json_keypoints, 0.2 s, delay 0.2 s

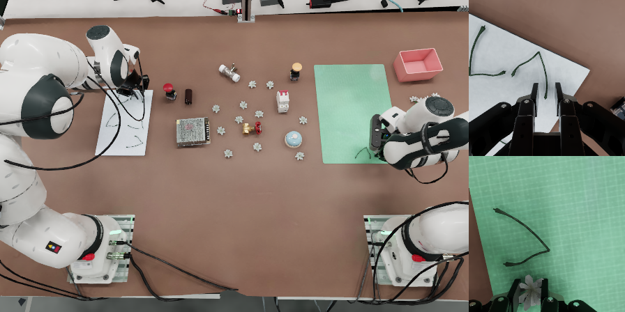R 307 -495 15, 0 0 -100, 98 -19 0, 25. L 561 444 35, 0 0 -100, 41 -91 0, 23. Camera -53 25 1032, 33 3 -94, 0 -100 -3
{"right": {"points": [307.5, -495.4, 135.1, 285.6, -490.9, 15.1, 329.3, -499.2, 15.1]}, "left": {"points": [561.4, 444.4, 155.4, 569.7, 424.7, 35.4, 552.3, 463.7, 35.4]}}

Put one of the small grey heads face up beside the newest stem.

{"right": {"points": [306.7, -477.4, 156.1, 260.5, -468.9, 36.1, 353.0, -486.6, 36.2]}, "left": {"points": [561.5, 444.3, 155.4, 569.6, 425.2, 35.4, 552.7, 463.3, 35.5]}}
